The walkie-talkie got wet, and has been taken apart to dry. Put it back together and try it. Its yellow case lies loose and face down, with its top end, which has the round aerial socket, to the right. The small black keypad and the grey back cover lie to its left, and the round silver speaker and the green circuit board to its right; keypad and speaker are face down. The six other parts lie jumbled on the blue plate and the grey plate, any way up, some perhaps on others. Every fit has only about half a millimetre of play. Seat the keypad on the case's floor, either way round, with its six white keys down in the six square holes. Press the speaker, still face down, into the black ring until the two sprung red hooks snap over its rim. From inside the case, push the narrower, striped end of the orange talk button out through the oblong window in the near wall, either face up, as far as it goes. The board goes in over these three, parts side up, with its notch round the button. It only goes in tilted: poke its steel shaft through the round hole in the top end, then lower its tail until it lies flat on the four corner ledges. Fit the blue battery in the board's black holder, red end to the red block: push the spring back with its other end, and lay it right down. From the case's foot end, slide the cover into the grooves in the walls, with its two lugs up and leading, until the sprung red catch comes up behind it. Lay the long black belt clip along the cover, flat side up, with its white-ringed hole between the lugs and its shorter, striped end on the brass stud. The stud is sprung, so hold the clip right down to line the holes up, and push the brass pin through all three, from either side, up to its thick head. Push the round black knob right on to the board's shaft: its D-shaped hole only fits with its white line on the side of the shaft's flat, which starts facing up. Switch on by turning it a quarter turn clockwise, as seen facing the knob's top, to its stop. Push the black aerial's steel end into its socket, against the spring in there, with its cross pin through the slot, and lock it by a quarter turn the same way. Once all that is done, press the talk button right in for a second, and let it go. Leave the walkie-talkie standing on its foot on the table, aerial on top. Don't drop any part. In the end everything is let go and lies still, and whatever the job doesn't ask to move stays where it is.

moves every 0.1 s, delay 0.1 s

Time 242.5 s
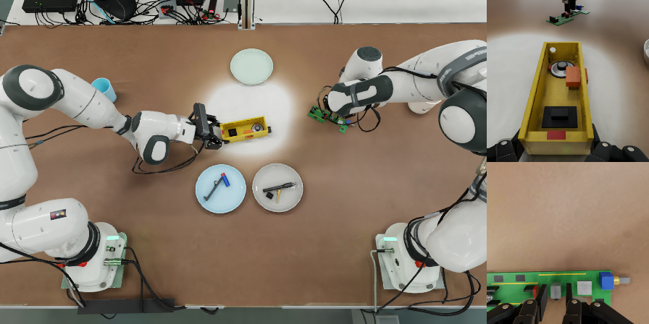C569 R587758394500600500585500447025e611608316 L481759376579559516519501402071e360649349

R500502500 L498509504
R500502500 L498509504
R500502501 L498509504
R500502501 L498509504
R499502501 L498509504
R499502501 L498509504
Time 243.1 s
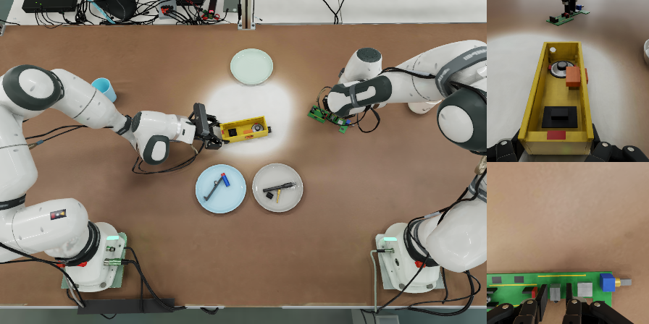C569 R587759394500600500585500448025e611609316 L481759376579559516519501402071e360649349

R499502501 L498509504
R499502501 L498509504
R499502501 L498509504
R499502501 L498509504
R500502501 L498509504
